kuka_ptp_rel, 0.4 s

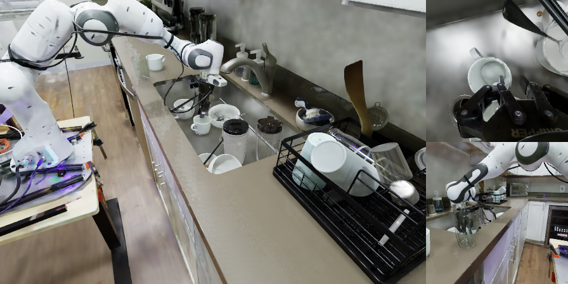R joints -4 48 4 -79 -8 111 15, 659 -20 -118, -27 -6 -96, 15 98 -11, 37. Camera 298 -952 499, 33 71 -62, 91 -42 0

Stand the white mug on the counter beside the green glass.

PTP_REL {A1 -0.10, A2 0.25, A3 -0.02, A4 -0.90, A5 -0.13, A6 1.24, A7 -0.08}
GRIP(0.2)
